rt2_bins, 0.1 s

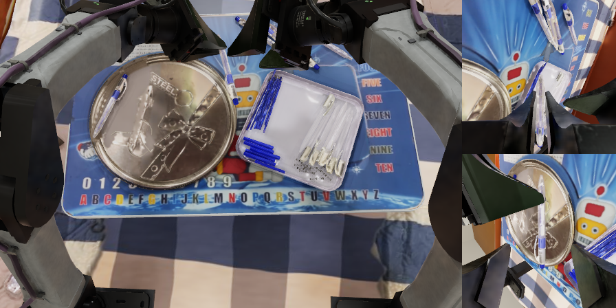R 412 -2 135, 28 73 -62, 14 -67 -72, 72. L 451 58 99, 43 -62 -66, 20 -65 74, 10. Camera 53 8 733, 30 3 -95, 4 -100 -2

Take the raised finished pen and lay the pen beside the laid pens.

0 128 128 128 128 128 128 39 128 127 128 128 128 128 255
